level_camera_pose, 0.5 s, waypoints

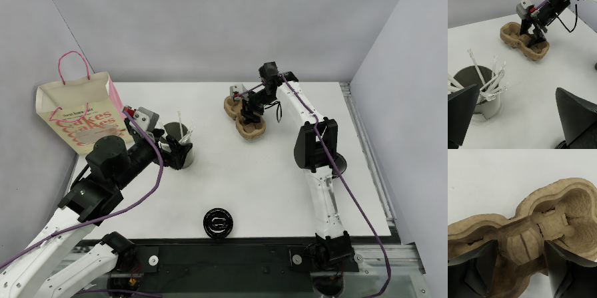R 88 789 641, -67 73 12, -4 -19 98, 58. L -130 564 374, 53 16 83, 85 -15 -51, 95. Camera 854, 1 86 52, 100 -1 0
R522697410433573512496481598058 L468641343553516583585485449095

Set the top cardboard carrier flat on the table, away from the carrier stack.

R522697410433573512496480598048
